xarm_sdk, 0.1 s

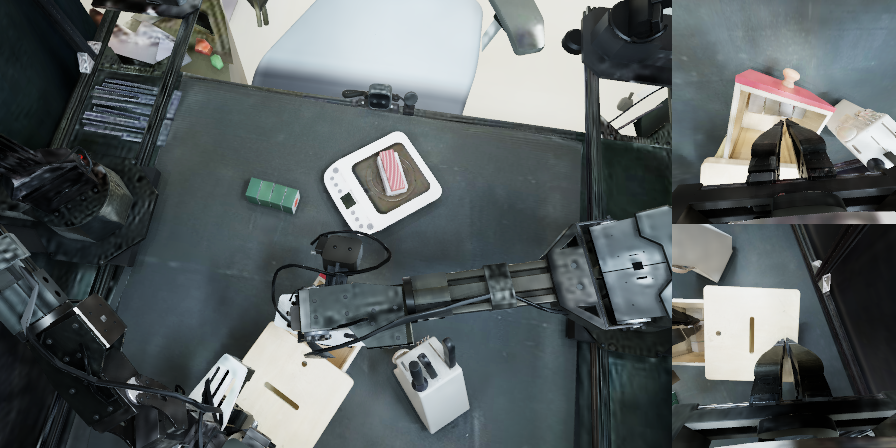R 291 -105 121, 17 46 -87, 93 -36 -1, 0. L 142 -5 74, -2 15 -99, 1 99 15, 0. Camera 178 -6 745, -29 -4 -96, -16 99 0
right.set_servo_cartesian([291.4, -105.1, 120.7, -179.5, -29.2, 68.5])
right.set_gripper_position(0)
left.set_servo_cartesian([141.7, -5.3, 73.8, 171.6, -1.3, 179.5])
left.set_gripper_position(0)

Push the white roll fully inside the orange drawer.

right.set_servo_cartesian([290.4, -109.8, 112.6, -179.2, -27.4, 68.6])
left.set_servo_cartesian([147.1, -14.4, 93.9, 173.6, -1.8, 176.6])
